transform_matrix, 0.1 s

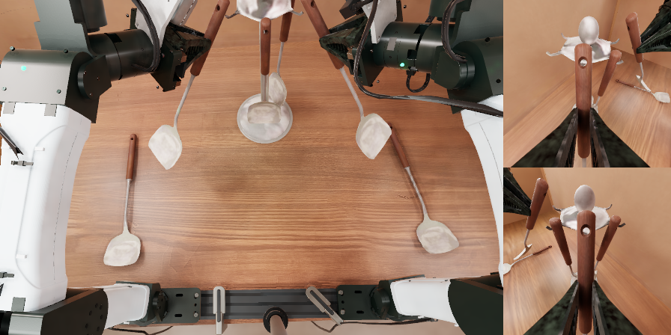R 395 -100 380, 54 69 -48, 79 -61 2, 16. L 393 97 387, 54 -69 -48, -79 -62 1, 16. Camera 50 10 786, 33 3 -94, -2 -100 -4
right matrix: 0.280 0.792 0.543 0.395 0.391 -0.611 0.689 -0.100 0.877 0.020 -0.480 0.380; gripper: 0.016
left matrix: 0.302 -0.786 0.539 0.393 -0.375 -0.618 -0.691 0.097 0.877 0.006 -0.481 0.387; gripper: 0.016

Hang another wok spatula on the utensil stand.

right matrix: 0.307 0.776 0.551 0.396 0.383 -0.631 0.675 -0.098 0.871 0.004 -0.491 0.369; gripper: 0.000
left matrix: 0.312 -0.774 0.551 0.394 -0.380 -0.633 -0.675 0.096 0.871 0.001 -0.491 0.378; gripper: 0.000
